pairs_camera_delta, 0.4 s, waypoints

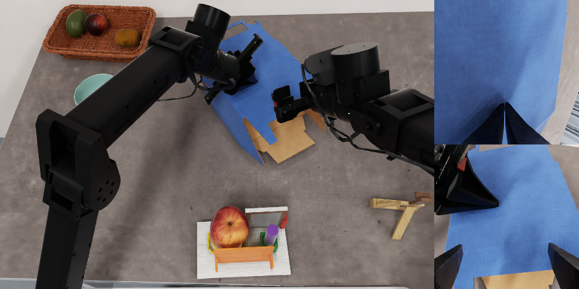R 147 -103 659, -39 -26 88, 90 -32 30, 76. L 80 -142 743, 66 8 75, 61 -64 -47, 0. Camera 710, -5 -50 -87

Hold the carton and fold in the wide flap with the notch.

R: position x=+4 y=+10 z=+11 rotation rx=+8.2 ry=+1.4 rz=-2.3 grip=+11 | L: position x=-10 y=+8 z=+14 rotation rx=-1.8 ry=-3.4 rz=+0.3
